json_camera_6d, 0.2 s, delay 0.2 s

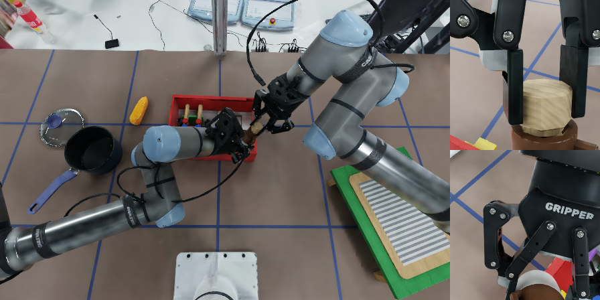R 96 -67 615, -42 49 77, -60 -78 17, 30. L 68 -31 672, 68 -6 73, 41 85 -32, 54. Camera 788, 1 -36 -93
{"right": {"position": [0.096, -0.067, 0.615], "rotation": [-0.681, 0.392, -0.619, -0.601, -0.782, 0.166], "gripper": 0.030}, "left": {"position": [0.068, -0.031, 0.672], "rotation": [0.605, -0.518, -0.604, 0.414, 0.853, -0.316], "gripper": 0.054}}

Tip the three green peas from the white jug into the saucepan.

{"right": {"position": [0.103, -0.073, 0.603], "rotation": [-0.681, 0.393, -0.618, -0.601, -0.782, 0.165], "gripper": 0.044}, "left": {"position": [0.069, -0.032, 0.670], "rotation": [0.603, -0.517, -0.608, 0.412, 0.854, -0.317], "gripper": 0.015}}
